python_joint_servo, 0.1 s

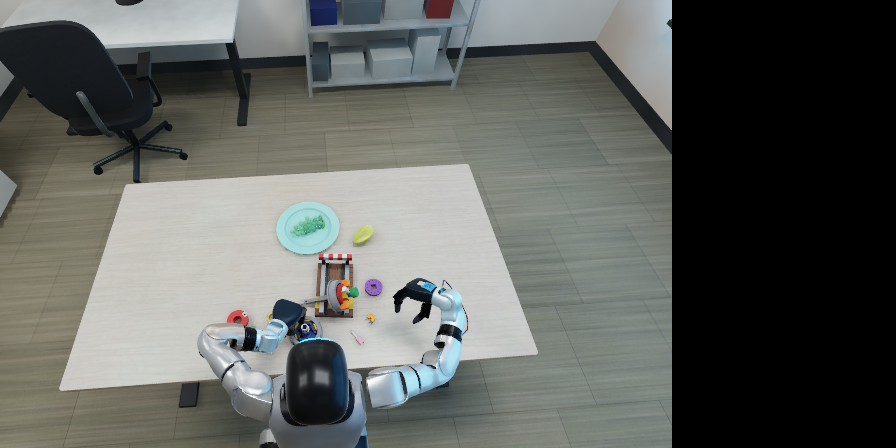R joints -27 -62 -3 38 9 -52 63, 228 -259 149, -63 53 -57, 65 76 -1, 45, tips -56 55 113, -54 108 120, -62 49 36. L joints -71 52 -100 -25 -16 50 37, 252 77 60, -4 -6 -100, 79 -62 1, 26, tips 2 64 123, 2 99 130, 42 42 54. Camera -154 -32 1215, 56 -3 -83, -7 -100 -1
right.servo_j([-0.474, -1.081, -0.055, 0.655, 0.164, -0.906, 1.101])
right.gripper.move(0.045)
right.move_thumb(-0.056, 0.055, 0.113)
right.move_index(-0.054, 0.108, 0.120)
right.move_middle(-0.062, 0.049, 0.036)
left.servo_j([-1.237, 0.903, -1.752, -0.439, -0.276, 0.872, 0.643])
left.gripper.move(0.026)
left.move_thumb(0.002, 0.064, 0.123)
left.move_index(0.002, 0.099, 0.130)
left.move_middle(0.042, 0.042, 0.054)

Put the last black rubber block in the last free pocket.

right.gripper.move(0.049)
right.move_index(-0.054, 0.107, 0.120)
left.servo_j([-1.336, 1.033, -1.775, -0.529, -0.235, 0.774, 0.574])
left.gripper.move(0.034)
